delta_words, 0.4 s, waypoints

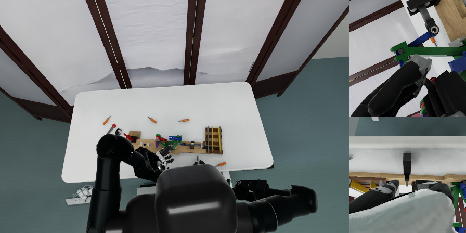R 126 1098 290, -4 72 69, -100 0 -7, 25, tips -18 139 186, -14 180 189, -25 143 149, -46 148 144, -68 151 138. L -20 1018 376, 42 10 90, -40 91 9, 21, tips 44 121 189, 45 182 194, 49 130 149, 69 135 140, 89 138 130. Camera 1143, 0 88 47, 100 0 0

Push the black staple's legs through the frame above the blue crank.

R down 32 away 11 tipaway 0 close 3t500500500i500500500m500500500 L right 0 tipaway 0 open 6t500500500i500500500
